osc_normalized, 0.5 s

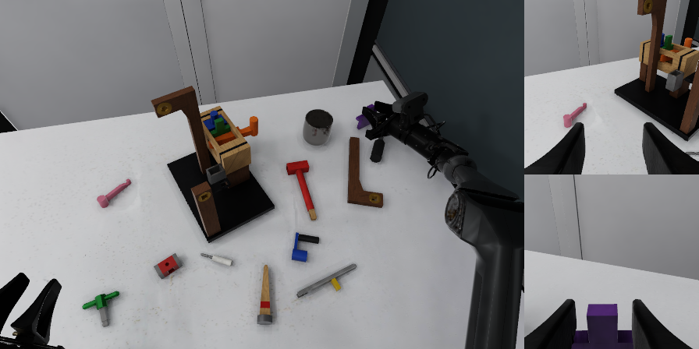R 646 -437 71, 91 38 -15, 39 -92 0, 34. L 249 220 220, 93 -31 -20, -32 -95 -1, 40. Camera 81 -54 646, 57 -9 -81, -16 -99 0

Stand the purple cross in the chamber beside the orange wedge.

[0.003, -0.001, -0.002, 0.000, 0.000, 0.000, 0.33, 0.000, 0.000, 0.000, 0.000, 0.000, 0.000, 0.26]
